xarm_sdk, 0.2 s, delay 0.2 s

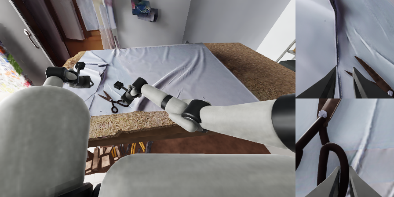R 564 209 12, 25 52 -82, 90 -43 0, 14. L 623 419 104, 68 -12 -73, -6 -99 10, 24. Base. Camera 64 59 551, 70 0 -72, 0 -100 1
right.set_servo_cartesian([564.4, 208.9, 12.1, 179.9, -35.2, 64.3])
right.set_gripper_position(129)
left.set_servo_cartesian([623.4, 419.0, 104.0, 172.1, -42.8, 1.7])
left.set_gripper_position(227)
base.move(0.0, 0.0, 0.0)

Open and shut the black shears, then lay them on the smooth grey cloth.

right.set_servo_cartesian([563.1, 208.1, 14.5, 181.2, -34.8, 63.7])
right.set_gripper_position(0)
left.set_servo_cartesian([623.5, 418.9, 104.1, 172.0, -42.9, 1.8])
left.set_gripper_position(225)
